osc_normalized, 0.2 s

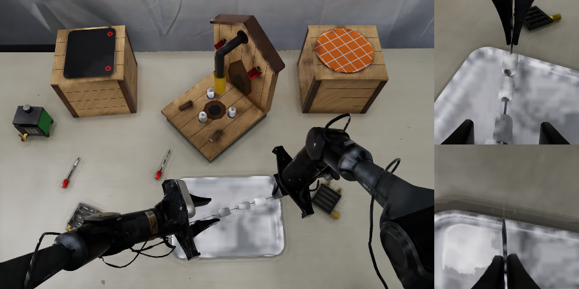R 273 -131 59, -11 27 -96, -95 -31 2, 1. L 215 29 113, 31 -79 -53, -93 -37 -1, 38. Camera 4 6 852, 45 0 -89, 0 -100 -1

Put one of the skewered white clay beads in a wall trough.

[0.016, -0.033, 0.048, 0.013, 0.007, 0.023, 1.00, 0.003, 0.004, 0.000, 0.000, 0.000, 0.000, 0.20]
